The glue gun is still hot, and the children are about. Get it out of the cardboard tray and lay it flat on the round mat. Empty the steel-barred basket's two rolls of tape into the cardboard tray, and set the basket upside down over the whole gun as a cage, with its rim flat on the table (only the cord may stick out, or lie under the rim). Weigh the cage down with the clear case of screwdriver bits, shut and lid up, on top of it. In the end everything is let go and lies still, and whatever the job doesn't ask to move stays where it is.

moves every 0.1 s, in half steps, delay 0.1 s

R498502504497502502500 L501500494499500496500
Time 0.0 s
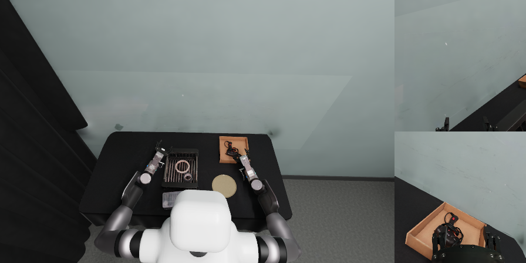C551 R569775430475508597591467526070e602753289 L452763438538495592587537467071e401751296

R498502507492504503500 L501500492496498491500
R492502516488510507476 L503498480493496480460
R488502524482514509476 L503496470491494474460
R481504529477514512484 L506500461488494469460
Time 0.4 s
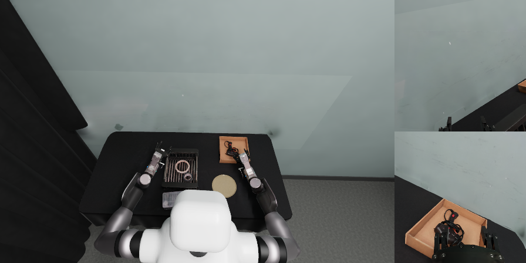C551 R569777432480516597593471523056e600753291 L452763435535495593590528467052e402752294

R482502533475516513500 L506500461487492465478
R483502535475518513500 L505498459488492464490
R479500535475518513500 L506500458487492465500
R480500534474518512500 L505500459487492465500
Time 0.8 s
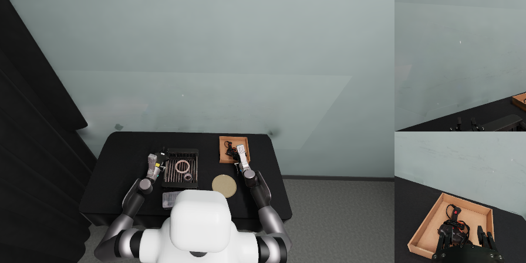C551 R567780438490533594597483516047e594755298 L452763428529496596596502471021e403754286

R482502536472518513500 L506498458486492463500
R482502536473518515500 L505498459486492463500
R480502537475520513500 L505496459488492464500
R480502534477518512500 L505500459487492465500
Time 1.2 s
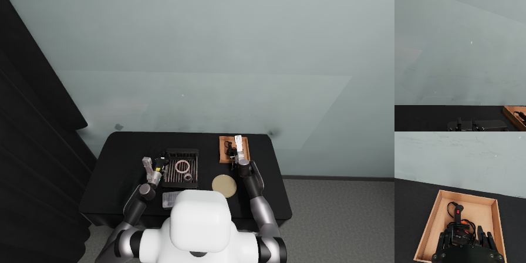C551 R564783444500552586600493505047e584755309 L453762420523498597594474478021e406756277

R481502531478514511500 L505502459487492465500
R489500523484510509500 L509500459487492465500
R490498517490506507500 L511502457487492465500
R496500508495504504500 L518506457487492462500
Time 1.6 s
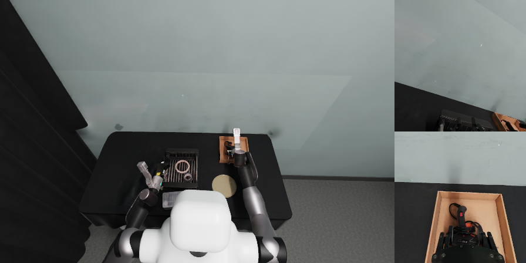C551 R562784449503563578600500496047e575752319 L455762412517503598585450486021e411757269

R497498502 L518508457486492463500
L520510456486492463500
L520508456487492465500
Re511496502 L520510456487492465500
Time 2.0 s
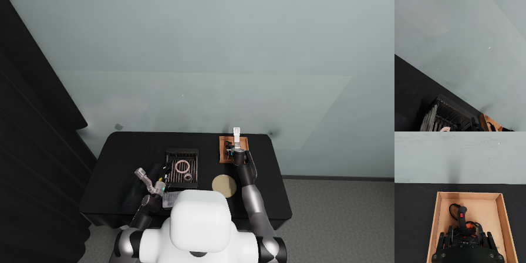C551 R561784450504564577600500495047e574751320 L458764403513508599570429497021e417758260

Re513496501 L521508457488492464500
R504498502 L521508457487492462500
L521510457486492463500
L520510456486490463500
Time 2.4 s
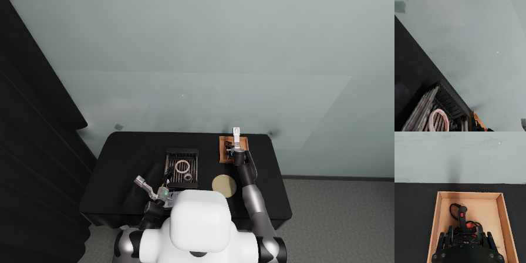C551 R561784450504564577600500495047e575751320 L462766395511514598549413507021e424757252

L521510455486492463500
L526516444487492465500
L526522437488492467500
L521518455491496477500
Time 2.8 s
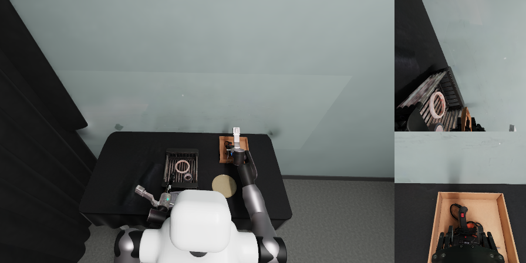C551 R561784450503564577600501495047e575750321 L468768384510521597522404518021e430752241

L518522457491496484500
L521520450493496480500e494470465
Re511496502 L524528445490496480500e490466465
Re513496501 L516520461495498489500
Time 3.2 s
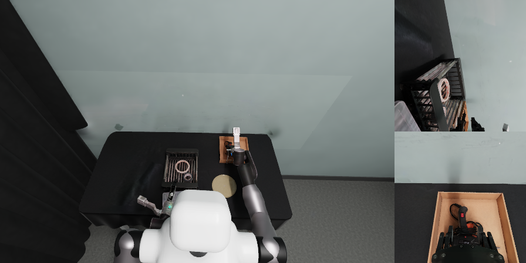C551 R561784450503564577600501495047e576750321 L471773375509525596510403524021e432747234

L513516471497498492500
L509518476497498492500
L509522476495500494500
L506518481e488490494
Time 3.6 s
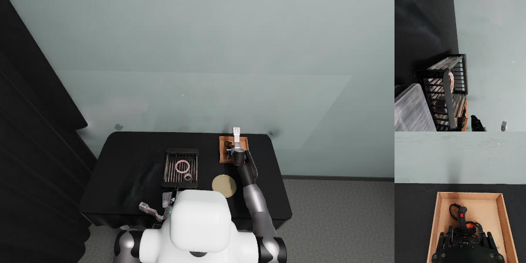C551 R561784450504564577600500495047e577750321 L473775370510526596504403526021e431744231

L505514484498498497500e488492497
L507512485
L506510488
L503512490
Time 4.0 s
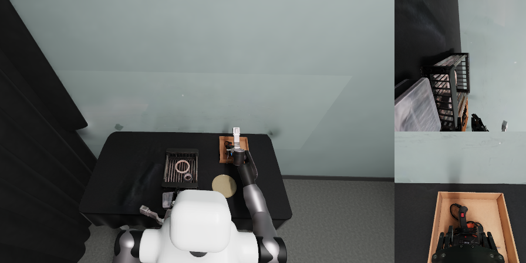C551 R561784450503564577600501495047e577750321 L474777368510527596503404526021e430742230

L503514490499500498500
L503514490
L501510494
L500504497
